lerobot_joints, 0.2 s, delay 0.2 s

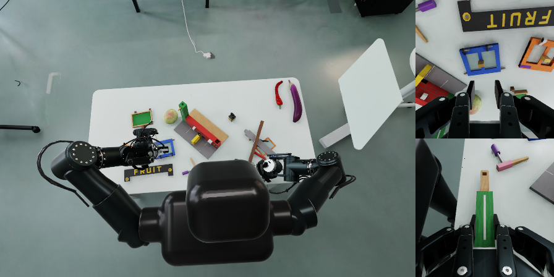R joints 50 -39 -16 96 42 3 -12, 204 -76 26, 1 71 -71, 100 -2 0, 28. L joints -114 40 51 -119 21 2 34, 325 239 153, 33 0 -95, 0 100 1, 32. Camera 9 17 1214, 31 -1 -95, -7 -100 -1
{"right_j1.pos": 50.5, "right_j2.pos": -39.0, "right_j3.pos": -16.0, "right_j4.pos": 95.9, "right_j5.pos": 41.6, "right_j6.pos": 2.6, "right_j7.pos": -11.5, "right_grip.pos": 32, "left_j1.pos": -113.9, "left_j2.pos": 39.7, "left_j3.pos": 51.1, "left_j4.pos": -119.2, "left_j5.pos": 21.4, "left_j6.pos": 2.0, "left_j7.pos": 33.5, "left_grip.pos": 37}

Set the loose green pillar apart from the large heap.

{"right_j1.pos": 50.1, "right_j2.pos": -38.1, "right_j3.pos": -16.1, "right_j4.pos": 94.5, "right_j5.pos": 41.2, "right_j6.pos": 3.3, "right_j7.pos": -11.8, "right_grip.pos": 49, "left_j1.pos": -113.9, "left_j2.pos": 39.7, "left_j3.pos": 51.1, "left_j4.pos": -119.2, "left_j5.pos": 21.4, "left_j6.pos": 2.0, "left_j7.pos": 33.5, "left_grip.pos": 37}
